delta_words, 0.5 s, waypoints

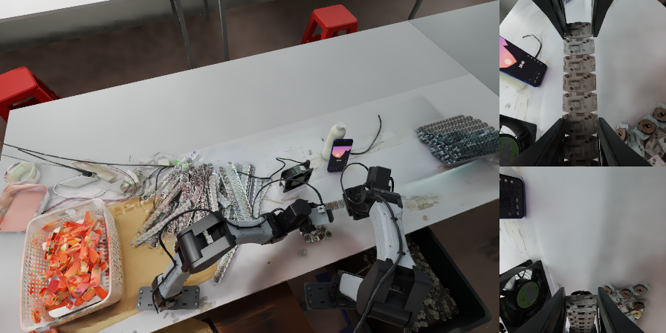R 335 848 374, -6 91 40, 26 40 -88, 29. L 237 879 359, 76 46 46, 26 44 -86, 30. Camera 974, -1 85 53, 100 1 0

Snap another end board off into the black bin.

R left 9 up 1 near 4 tipnear 3 ccw 6 tipleft 9 close 29 L left 1 tipaway 0 close 29
